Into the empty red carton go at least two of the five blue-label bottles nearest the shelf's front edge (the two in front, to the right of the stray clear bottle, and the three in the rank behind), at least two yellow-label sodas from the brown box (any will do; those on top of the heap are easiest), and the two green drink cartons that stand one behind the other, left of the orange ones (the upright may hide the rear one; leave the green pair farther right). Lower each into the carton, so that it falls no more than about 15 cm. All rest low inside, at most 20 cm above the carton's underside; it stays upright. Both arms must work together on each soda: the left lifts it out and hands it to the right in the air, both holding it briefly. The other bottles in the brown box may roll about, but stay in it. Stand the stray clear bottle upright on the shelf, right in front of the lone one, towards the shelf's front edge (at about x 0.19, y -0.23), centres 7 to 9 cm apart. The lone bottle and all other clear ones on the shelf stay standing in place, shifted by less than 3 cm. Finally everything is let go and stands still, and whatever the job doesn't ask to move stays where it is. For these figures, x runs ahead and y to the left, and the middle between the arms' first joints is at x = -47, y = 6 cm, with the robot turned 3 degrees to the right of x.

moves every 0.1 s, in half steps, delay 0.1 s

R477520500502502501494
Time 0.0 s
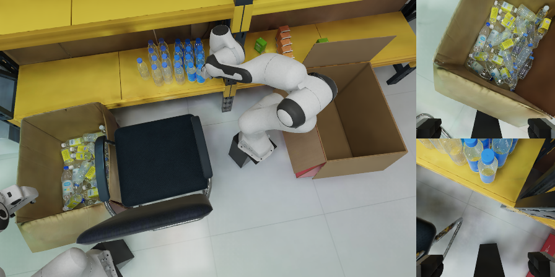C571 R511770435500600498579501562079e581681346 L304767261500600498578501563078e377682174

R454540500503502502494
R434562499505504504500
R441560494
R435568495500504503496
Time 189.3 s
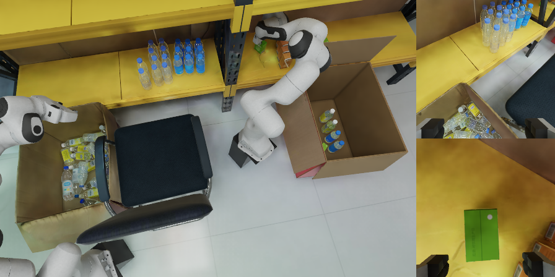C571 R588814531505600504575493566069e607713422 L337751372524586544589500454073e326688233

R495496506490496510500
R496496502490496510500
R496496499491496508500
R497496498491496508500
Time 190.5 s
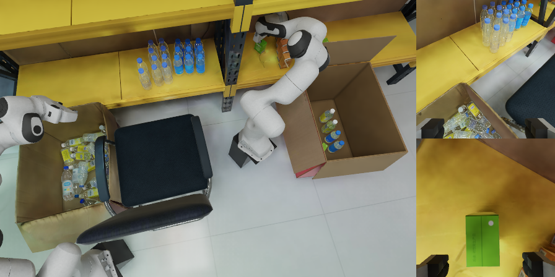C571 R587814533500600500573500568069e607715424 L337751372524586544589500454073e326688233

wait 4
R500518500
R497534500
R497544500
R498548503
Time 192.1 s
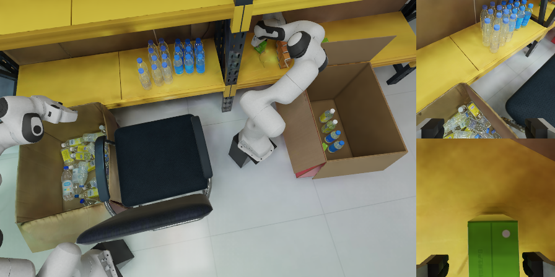C571 R585824531496600496574505568069e608720427 L337751372524586544589500454073e326688233

R506514515509500492500
R507510513509502492500
R507510513507502491500
R507510513507500491500
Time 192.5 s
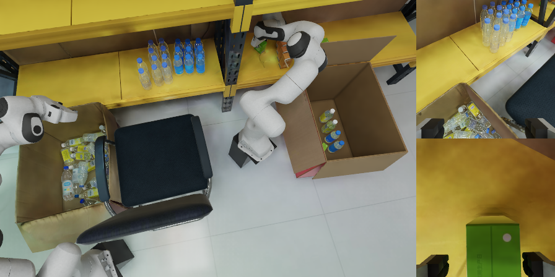C571 R585824532496600497574505568069e608720428 L337751372524586544589500454073e326688233

R505508509505500494500
R502506507
R502502504
hold
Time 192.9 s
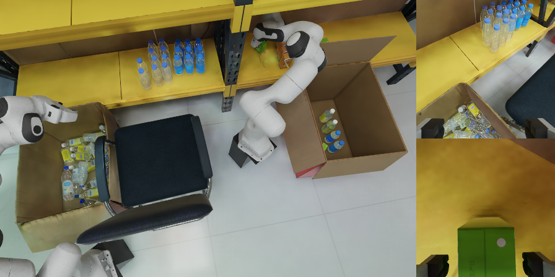C571 R585826533499600499574501568069e607721428 L337751372524586544589500454073e326688233

hold
hold
hold
hold
R500500497500500500460
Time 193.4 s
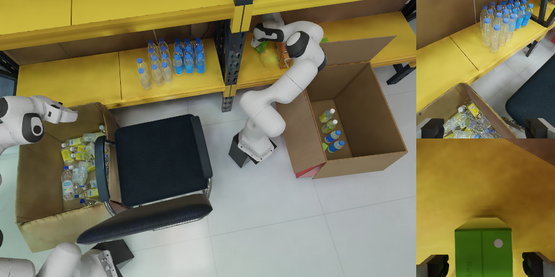C571 R586825533500600500574501568069e607721428 L337751372524586544589500454073e326688233

R500500497500500500460
R500500497500500500460
R500500497500500500460
R500500497500500500461
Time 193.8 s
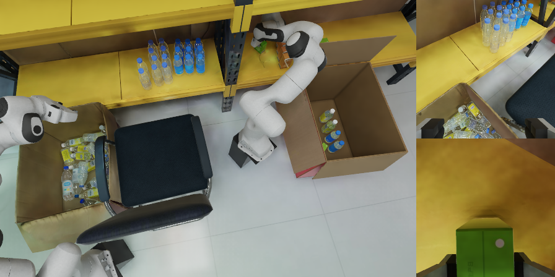C571 R586825533500600500574500568040e607721428 L337751372524586544589500454073e326688233

R500500497500500500461
hold
R500480497
R500460497
R500460497
R500462497
R504466495
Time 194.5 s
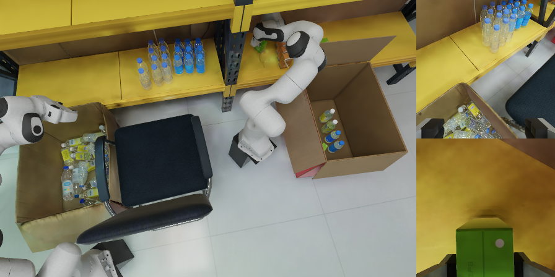C571 R585825534499600500574500568040e607721428 L337751372524586544589500454073e326688233

R506470492
R506470492
R506470492
R505472491
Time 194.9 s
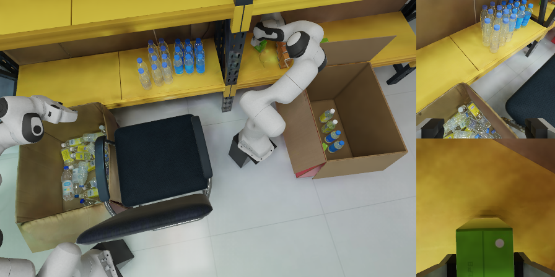C571 R585824534499600501574500568040e607720428 L337751372524586544589500454073e326688233

R503480490
R499490489
R494498488
R495502491
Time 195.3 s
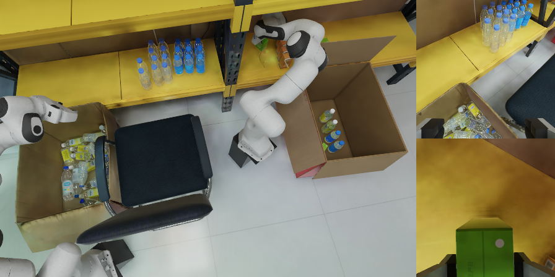C571 R586820534501600500574499567040e607718427 L337751372524586544589500454073e326688233

R497504495
hold
hold
hold
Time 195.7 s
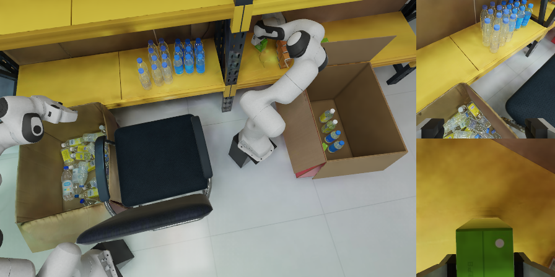C571 R585821533500600499574501567040e607718427 L337751372524586544589500454073e326688233

hold
hold
hold
hold
hold
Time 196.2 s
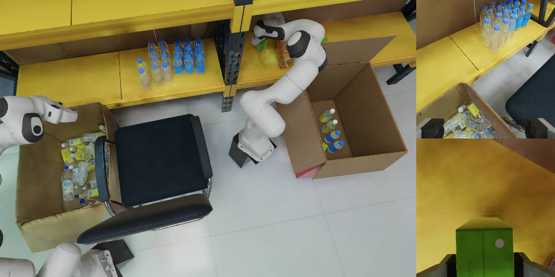C571 R586820533500600499574501568040e607717426 L337751372524586544589500454073e326688233

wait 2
R510490477501508498490
R520482449500516497490
R528474423499522494490
R522476428499520494490
R519474418498522493490
R516476413499526492490
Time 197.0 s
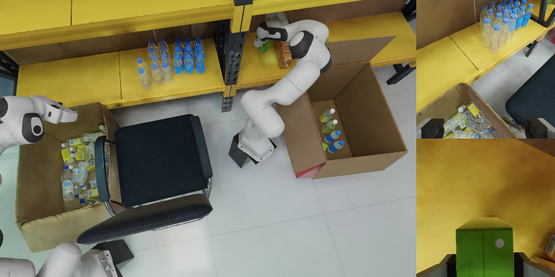C571 R590818525501600498579500562040e608712421 L337751372524586544589500454073e326688233

R516476406499530492490
R511480422501524493490
R513480419501526493490e469434450
R515478417498528493490e460432448
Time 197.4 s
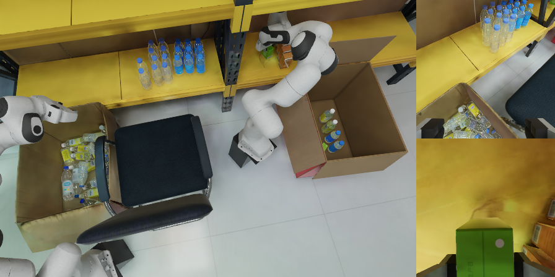C571 R594816513504600496585499552040e607704413 L337751372524586544589500454073e326688233

R518476410497530490490
R517480427500524490490
R518480422500526490490
R518480420499528492490
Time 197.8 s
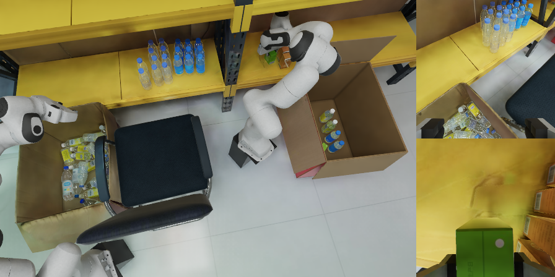C571 R597814502505600493591498541040e603696407 L337751372524586544589500454073e326688233

R520478411497532490490
R515478430499524492490
R516476428500524490490
R518474425499526492490
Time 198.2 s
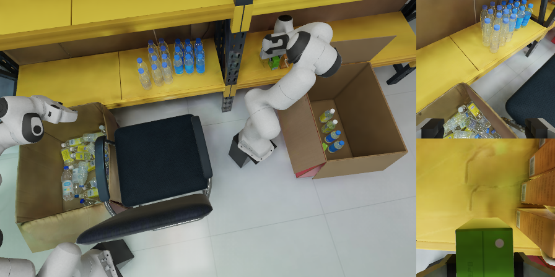C571 R601812490506599489596497528040e598689400 L337751372524586544589500454073e326688233

R523474419499530492490
R519476434500524490490e425456466
R527476434500524490490e415458468
R529472434500524490490
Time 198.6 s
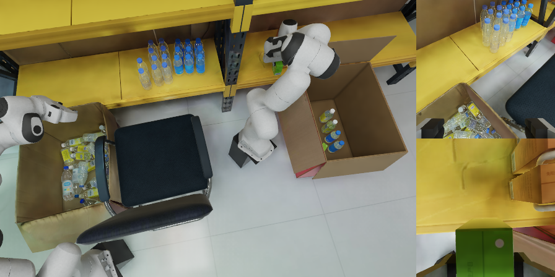C571 R605810478505599486599497515040e591684394 L337751372524586544589500454073e326688233

R537470427500524490490
R535474443502516491490
R540472443502516491490
R545470444502516494490
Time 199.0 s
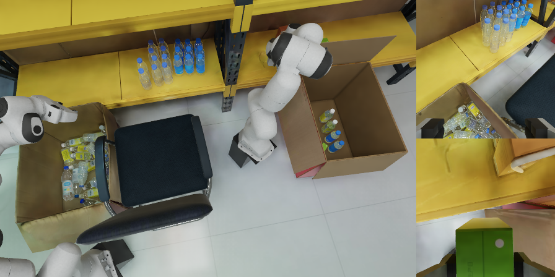C571 R611807468504599484600496501040e580679391 L337751372524586544589500454073e326688233

R553468440502518494490
R543472455502514494490
R551472459503512492490
R557470464504512495490
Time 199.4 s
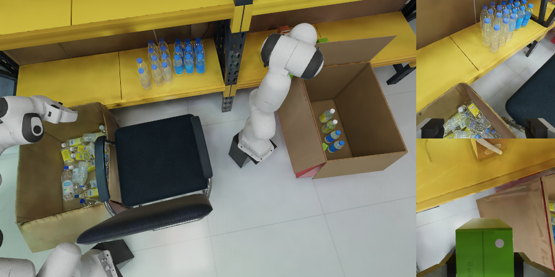C571 R618804459502599484600497491040e571677388 L337751372524586544589500454073e326688233

R570466461507514498490
R556472471506510499490
R563470479507508501490
R568470488509506502490
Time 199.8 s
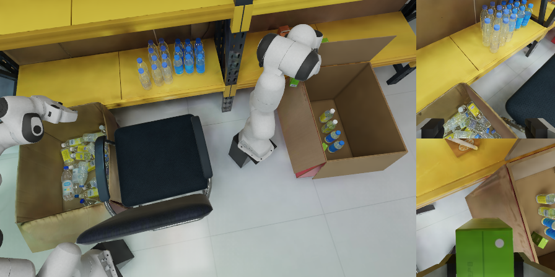C571 R627801453500599486598497483040e568676387 L337751372524586544589500454073e326688233

R579464494510506503490
R564468503509504502490
R570476505509504505490
R573486507509506507490
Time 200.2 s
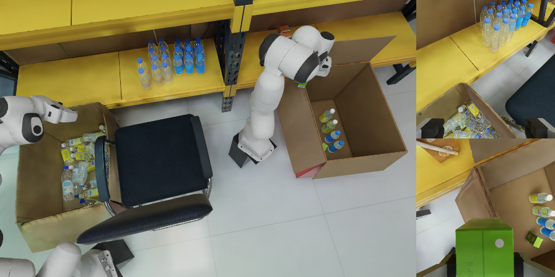C571 R638797449500600491598498478040e569676386 L337751372524586544589500454073e326688233

R583494508511508512490
R568502514510504513490
R571522510510506513490
R575540508507508513490
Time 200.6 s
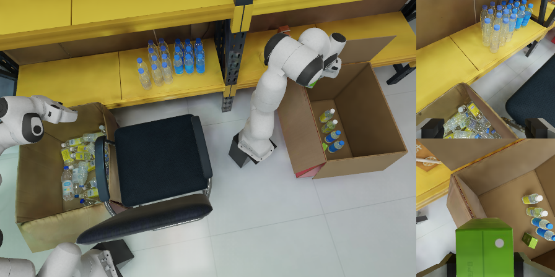C571 R648794446499600495596500473040e574677385 L337751372524586544589500454073e326688233

R584550503507510511490
R572546506505508509490e610530490
R571558508505512507490e610536493
R569568506503514505490
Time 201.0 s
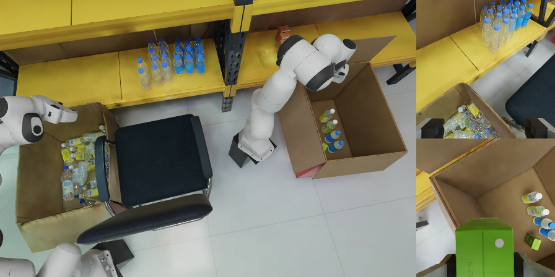C571 R658799443494600499594506467040e585679382 L337751372524586544589500454073e326688233

R569578506500514503490
R556568514500512503490
R555574511499512502490
R555580508500514500490
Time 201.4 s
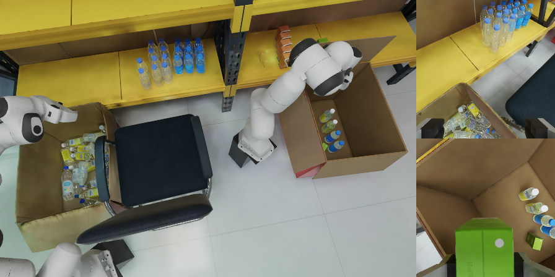C571 R666806440491600501591508459040e596683381 L337751372524586544589500454073e326688233

R559590503498516499490
R548578507497512500490
R546584506497512500490
R547588505497514500490
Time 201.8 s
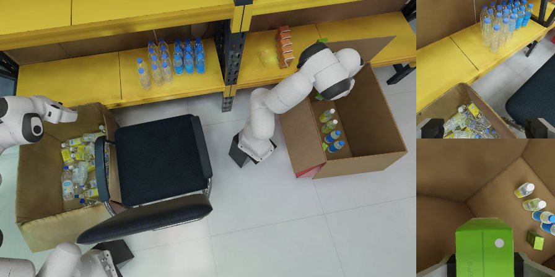C571 R672816437491600502587509452040e605688380 L337751372524586544589500454073e326688233

R552598503496516499490
R542584505496512499490
R542590505496512499490
R542594502496514499490
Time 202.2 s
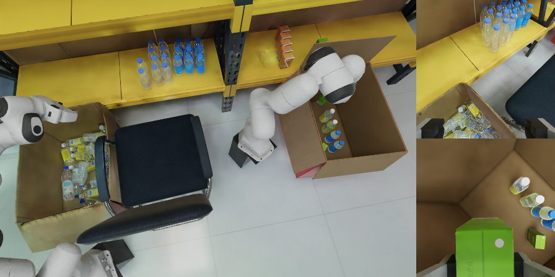C571 R677825434490599502583510445040e613694381 L337751372524586544589500454073e326688233

R544602499493516499490e568574531
R536590503493512499490e556566529
R536594503493512499490
R537598501494512498490
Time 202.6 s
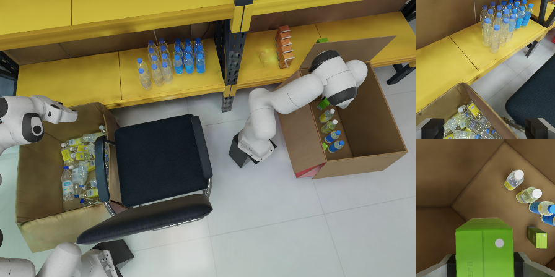C571 R682836430489599501578509438040e620701382 L337751372524586544589500454073e326688233

R541606497494514498490
R534592499494510498490
R532598498494510498490
R534602496493510499490
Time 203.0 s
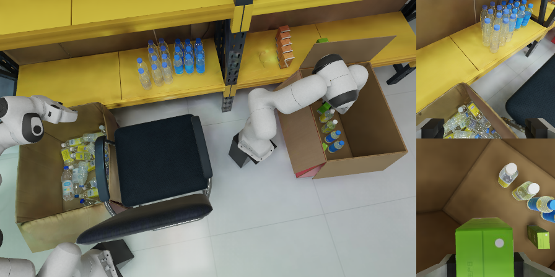C571 R686846427488599501572509432040e626709384 L337751372524586544589500454073e326688233

R535610492493512499490
R530594498494508498490
R529600495494508498490
R529604495494508498490
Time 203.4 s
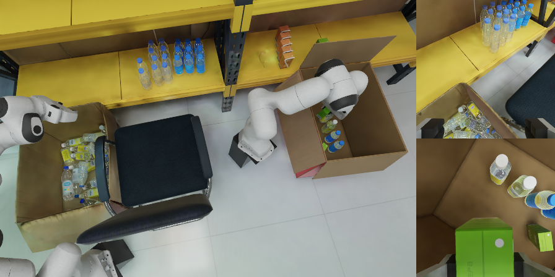C571 R690856424487599501567509427040e631717384 L337751372524586544589500454073e326688233

R530612491493510499490
R525596497494506498490e530584526
R525602494494506498490e529590525
R523606493494506498490
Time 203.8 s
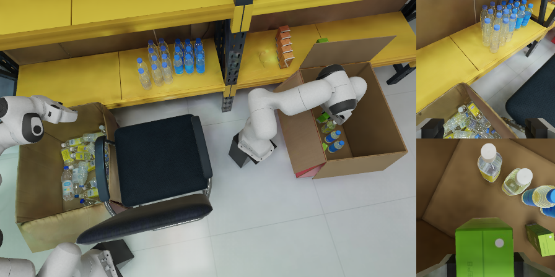C571 R694867420487599500563509423040e636726384 L337751372524586544589500454073e326688233

R525614491494508501490
R520598498497508500490
R518602497497508500490
R518606494497508500490
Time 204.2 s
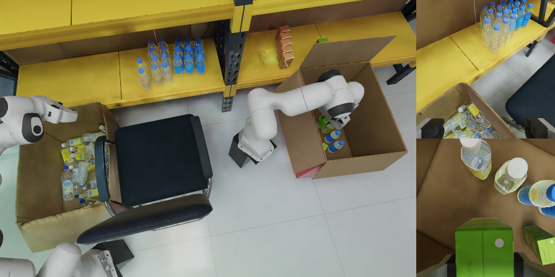C571 R697878416487599499561507421040e639736385 L337751372524586544589500454073e326688233

R519614489497508500490
R513600493497508500490
R512604492497506500490
R512608489
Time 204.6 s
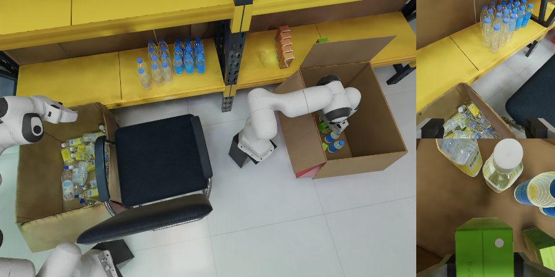C571 R699889412486599499558507419040e641746385 L337751372524586544589500454073e326688233

R512612484498506499490
R510600487
R506594489
R505586491
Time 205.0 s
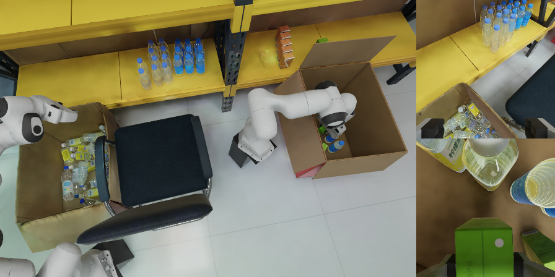C571 R701899409487599498555506417040e642756384 L337751372524586544589500454073e326688233

R502578494
R501572496
R500564497
R497558498
